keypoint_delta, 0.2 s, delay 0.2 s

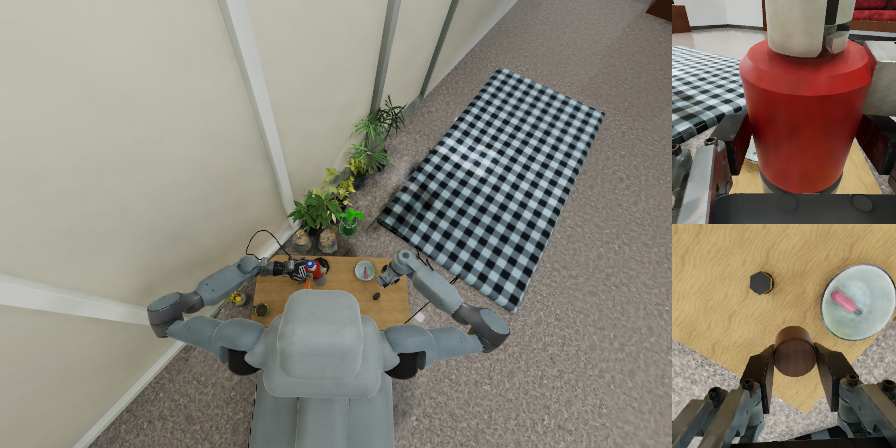R 265 1320 320, -7 100 1, -61 -5 79, 32. L -64 1190 327, 99 11 -1, -1 -3 -100, 68. Camera 1557, 2 91 42, 100 -2 0

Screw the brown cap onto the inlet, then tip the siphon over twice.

R473448523427492547457485481 L500500500501501542500499459
